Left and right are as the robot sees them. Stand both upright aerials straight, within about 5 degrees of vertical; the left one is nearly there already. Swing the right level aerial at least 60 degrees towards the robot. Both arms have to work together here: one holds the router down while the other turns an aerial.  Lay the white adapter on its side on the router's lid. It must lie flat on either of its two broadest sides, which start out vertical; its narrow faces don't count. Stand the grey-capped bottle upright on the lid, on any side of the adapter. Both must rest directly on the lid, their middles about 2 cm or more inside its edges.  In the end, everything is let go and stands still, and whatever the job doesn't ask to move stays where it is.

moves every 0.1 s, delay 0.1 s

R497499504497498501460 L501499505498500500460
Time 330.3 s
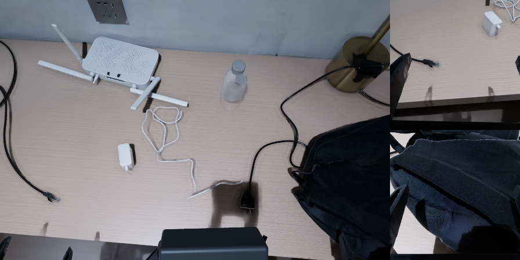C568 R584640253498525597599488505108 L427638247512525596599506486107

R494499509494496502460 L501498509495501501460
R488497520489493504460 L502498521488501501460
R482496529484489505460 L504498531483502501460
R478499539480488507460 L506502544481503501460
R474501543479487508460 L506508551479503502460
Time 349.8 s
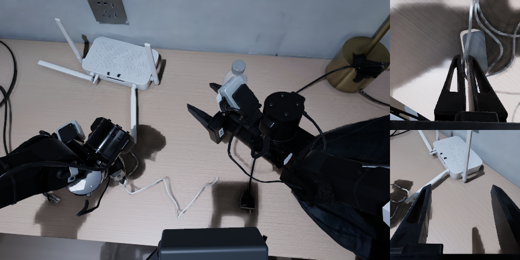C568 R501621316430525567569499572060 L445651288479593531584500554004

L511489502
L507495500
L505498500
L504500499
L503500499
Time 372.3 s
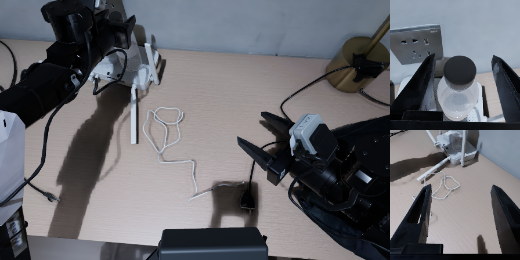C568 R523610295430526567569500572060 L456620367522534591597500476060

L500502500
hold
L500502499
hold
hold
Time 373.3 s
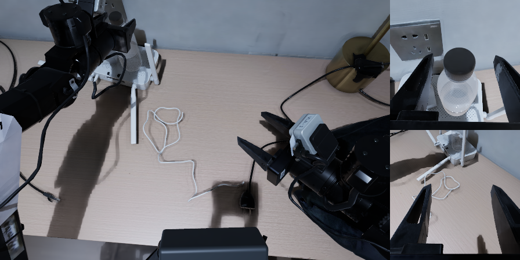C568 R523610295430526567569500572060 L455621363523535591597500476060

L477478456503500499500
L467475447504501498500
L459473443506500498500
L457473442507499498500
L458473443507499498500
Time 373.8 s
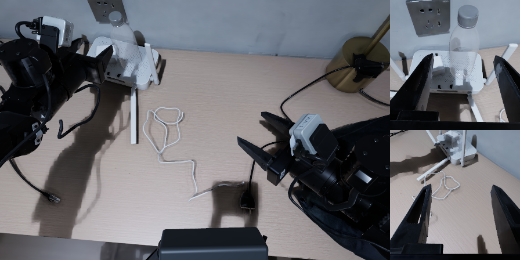C568 R523610295430526567569500572060 L443616339526531591596499473060

L468479457506499499500
L476483470505498499500
L488490485503499500500
L494496494
L498498499
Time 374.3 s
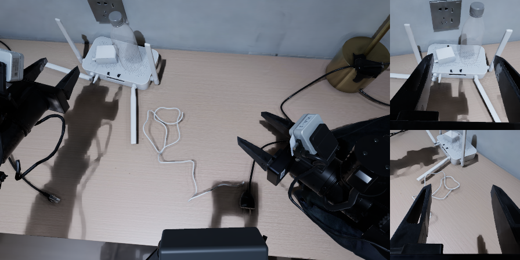C568 R523610295430526567569500572060 L435610326525525593597500474060

hold
hold
hold
hold
hold
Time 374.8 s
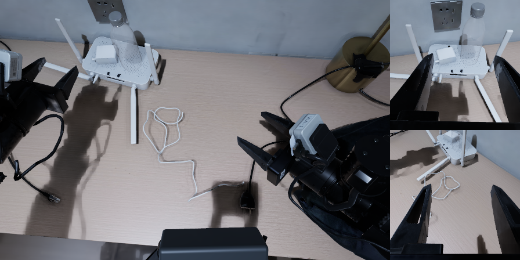C568 R523610295430526567569500572060 L434610326525525593597500474060

hold
hold
hold
hold
hold
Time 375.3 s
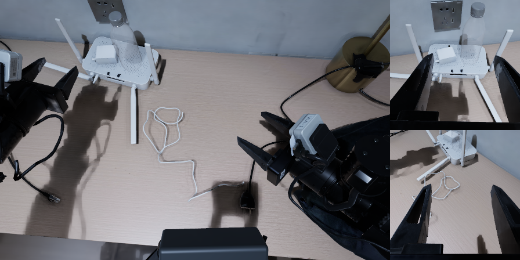C568 R523610295430526567569500572060 L434610326525525593597500474060

hold
hold
hold
hold
hold
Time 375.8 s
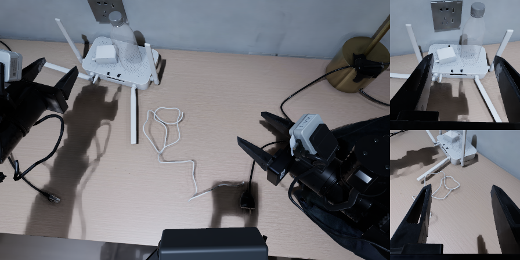C568 R523610295430526567569500572060 L434610326525525593597500474060

done
